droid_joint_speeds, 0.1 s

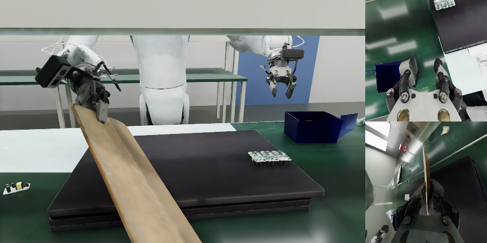R joints -56 -63 60 -89 -8 27 20, 613 -137 191, 84 36 -39, -4 -69 -72, 6. L joints 133 -53 -130 -124 37 -19 -40, 319 425 179, 72 -18 -67, -25 -97 0, 40. Camera 1114 -11 353, -94 10 -31, 10 99 0

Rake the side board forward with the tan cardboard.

[-0.18, 0.14, 0.37, -0.02, -0.08, -0.17, 0.25, 1.00, 0.00, 0.00, 0.00, 0.00, 0.00, 0.00, 0.00, 0.66]
